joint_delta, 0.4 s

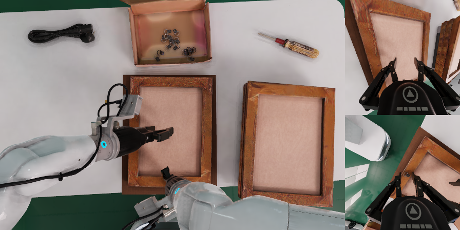R joints 106 -84 -107 82 -96 -63 48, 298 -8 41, -7 13 -99, 87 49 0, 37. L joints -89 64 76 -61 92 53 -113, 459 16 50, 15 -49 -86, -9 -87 49, 60. Camera 447 -6 856, 7 -1 -100, 0 -100 1

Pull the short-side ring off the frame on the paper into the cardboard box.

R474501534494474472493498 L501502503503501502500499
